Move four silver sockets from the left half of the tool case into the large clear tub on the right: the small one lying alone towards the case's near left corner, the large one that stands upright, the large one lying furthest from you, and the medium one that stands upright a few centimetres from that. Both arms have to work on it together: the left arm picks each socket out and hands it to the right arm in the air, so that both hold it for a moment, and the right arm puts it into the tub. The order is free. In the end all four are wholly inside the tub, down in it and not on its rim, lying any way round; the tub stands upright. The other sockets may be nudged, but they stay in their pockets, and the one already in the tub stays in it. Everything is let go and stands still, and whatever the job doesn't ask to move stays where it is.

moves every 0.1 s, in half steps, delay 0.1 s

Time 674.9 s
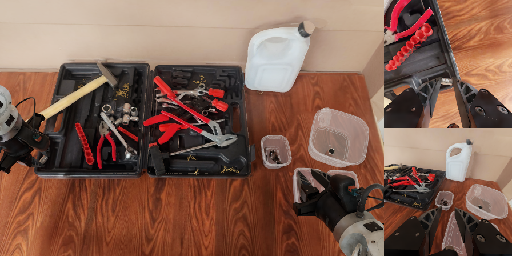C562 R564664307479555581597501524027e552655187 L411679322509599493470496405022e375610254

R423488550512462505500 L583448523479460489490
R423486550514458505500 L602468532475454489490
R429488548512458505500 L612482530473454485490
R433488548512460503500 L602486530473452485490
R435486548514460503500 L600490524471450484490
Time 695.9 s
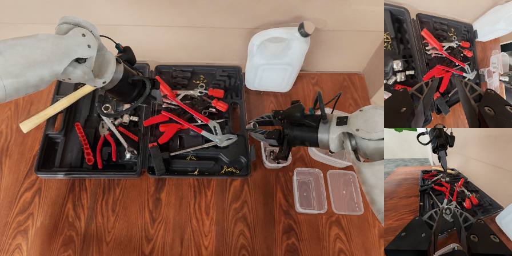C562 R541665335421552532537499593018e595627236 L478665353544588515589458482034e402579288

R633500515478520457490 L410532543515478545500
R633500515478520457490 L416540543512482539500e515516511
R635496516478520457490 L424548538510484535500e517528515
R633496517480518461490 L453560523507486524500
R631496519484516465490 L480566507505492518500
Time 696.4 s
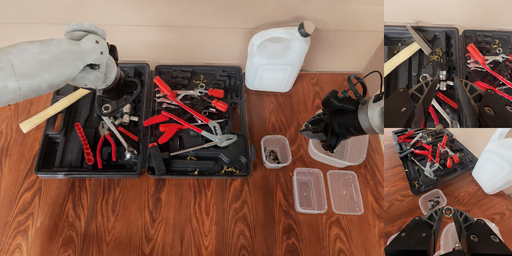C562 R575669336454585526553503585018e598617241 L458674363508595531600493496034e406580290

R609510514489512475490 L488554501501496510500
R589522511491510480490 L494538498
R556526505493506490490 L492518502
R528518504 L496508500
R512508501e502490502 L496502502
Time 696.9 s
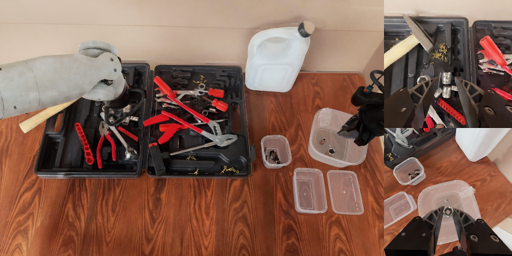C562 R599675337472594520560501580018e597612248 L456683364502595532600499498034e410584293

Re504488500 L496502500
R506494504 L494502500
R504492506 L494502502
R502496504 L496504500
R502496502 L496504500
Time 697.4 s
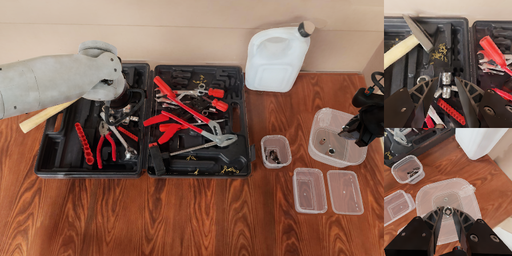C562 R599676337472594520560501580018e597611249 L456683364502595532600499498034e410584293

L494502500
L494502500
L496502500
L496504500
L494504500
L494502500
L496502500
L496502500
L494504500
L494504500
L496502500
L496502500
L496502500
L494504500
L494504500
L496502500
hold
L496502500
L496502502
R498510502 L496502502500500502492
R498520502 L498502500500500502492
R494544502 L500510502500500500495
R490564503498500498490 L500520504
R488566501 L500528502
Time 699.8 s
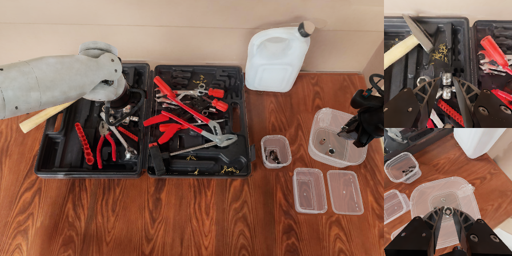C562 R600680338473594521560499580018e596612250 L456684364501595532600499498026e410585293

R488560499 L500530500
R492544498 L500530498
R494532496 L500528500
R498518498 L498516500
R498510498 L498506500
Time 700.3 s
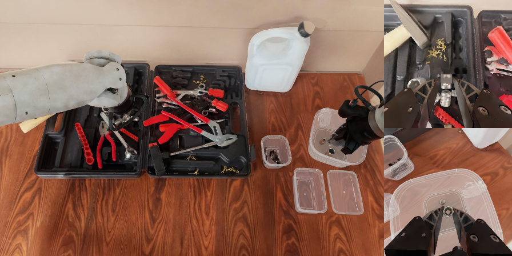C562 R598690339473594520560500580018e593616252 L457691364501595532600499498026e412588294

R498506498
R498504498
R498504498
R498504498
R498504498
R498504498
R498504498
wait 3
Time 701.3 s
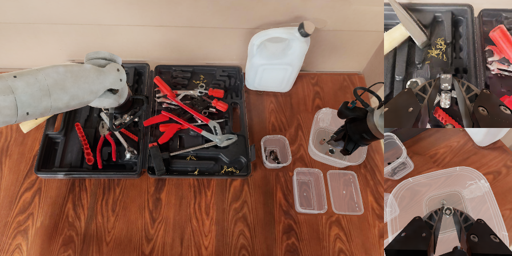C562 R598691338473594520560500580018e593617252 L457691364501595532600499498025e413588294

hold
R500500500500500500525 L498500500500500502475
R500500500500500500525 L498500500500500502475
R500500500500500500519 L502500500500502500479
L502500500500502500479
L502500498500500500479
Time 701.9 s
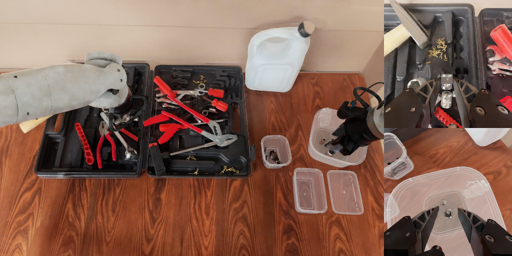C562 R598691338473594520560500580041e593617252 L456691364501595532600500498022e413588294

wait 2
R502486500 L502490500
R502472500 L500482500
R506434500 L502462500
R510406497 L502448500
R494396500506498506500 L510428499499502488490
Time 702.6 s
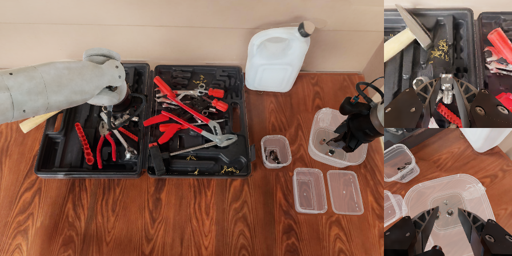C562 R597684338473594519560502580041e595615250 L455687364500595532600501498022e411586293

R476400499511496509500 L518418497499506480490
R438432495515492519500 L539426490501506474490e455486476
R405460491517488525500 L561440479498508470490e463498480
R387486482518486531500 L584462463496510464490
R379492481520484537500e511520453 L596474457496510458490
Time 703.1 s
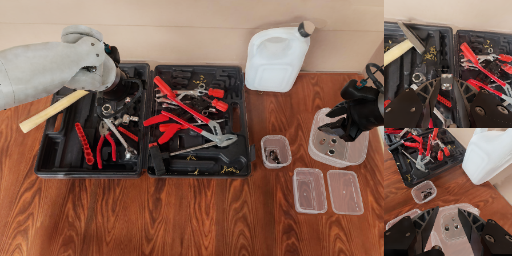C562 R580665338455585528554500584041e599612243 L464672361520593530598481493022e403582289

R379498479522482539500e506524460 L601482452495512454490
R379498479522480541500 L597484452495512454490
R375498479522480541500 L597486450495512454490e481546491
R371498481522482541500 L599484450495514454490e488554493
R367500487520482539500 L597486450494512458490
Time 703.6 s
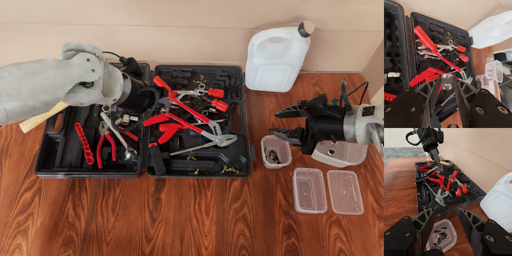C562 R548660335424555535539497592041e599620235 L489667350558578523581444485022e398588286

R367502491518482537500 L596486453494510462490
R370510505516486531500e443574523 L584486459496508472490
R379520519513490525500e432574534 L570488464497506480490
R403520519507494518500 L549488475499504488490e508524504
R429516518500496508500 L533492482500504492490e504520500
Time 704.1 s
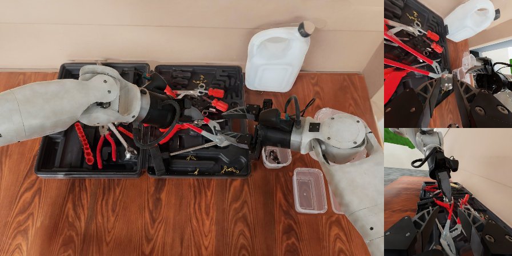C562 R517663337409528531530491595041e589634239 L508665340577562516564425482022e399596287

R457508516 L518492491
R467502514 L510492495
R484500509 L506492498
R496498504 L504492500
R502498504 L504492498
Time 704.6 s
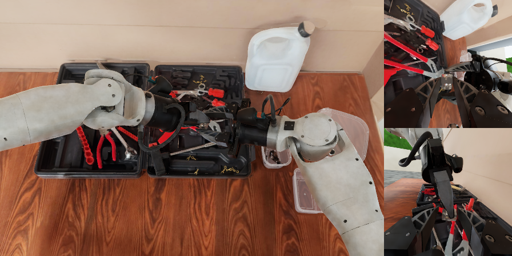C562 R508665339408526530528492596041e583638243 L511665339578560515562424482022e400598287

L504492498
L506492498
L506492498
L504492498
L504492498
L506492498
L504492500
L504492500
L504492498
L504492498
L504492500
L504492500
L504492500
L504492498
L504492498
L504494500
L504494500
L504494500
L502494500
L502494500
L502496498
L502496498
R500500500500500500460 L502496500
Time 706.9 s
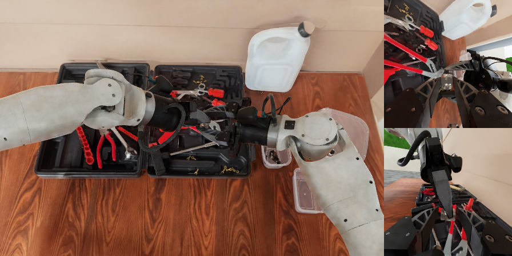C562 R508664339408526530529492595041e583638243 L511665339579560515562423482022e400598287

R500500500500500500460 L502496500
R500500500500502500473 L502496498
R500500500500502500474 L502496498
R500500500500500500474 L502496498
R500502498 L504496498
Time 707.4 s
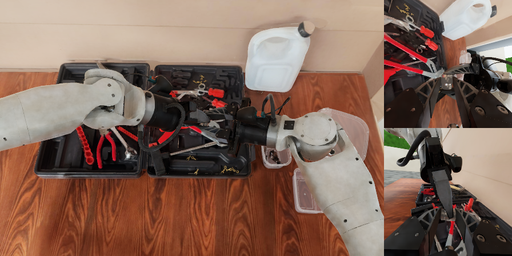C562 R508665340408526530529492595028e583638243 L511665339579560515562423482022e400598287

R502500498 L504496498
L502496498
L502496498
L504496498
L504496498
L502496498
L502498500
L504498500
L502496500
L502496500
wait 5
L502498500500500500514
L502498500500500500509
L500498500500500500506
hold
L490498497
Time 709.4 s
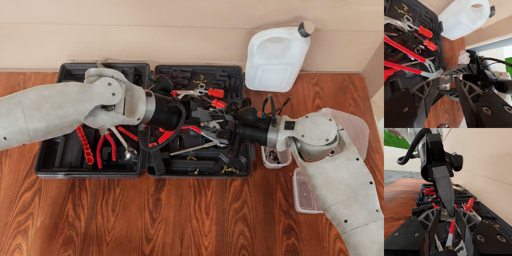C562 R508665339408526530529492595027e583638243 L512664339579559515561423482031e399598287

L484492495
R512496497 L462480494500500502500
R524492493 L444470493502502506500
R557486485498506496490 L419480513507504516500
R583482479494512492490 L405496525511510521500
